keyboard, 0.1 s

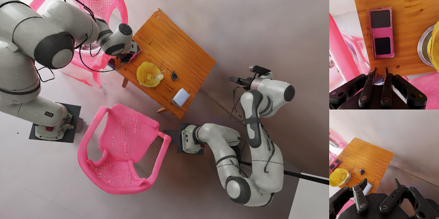R 730 733 315, 6 88 47, 99 1 -13, 88. L 51 1080 497, 0 100 -1, 71 -1 -70, 30. Camera 1125, 33 93 14, 94 -34 0

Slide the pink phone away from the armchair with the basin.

L> f5
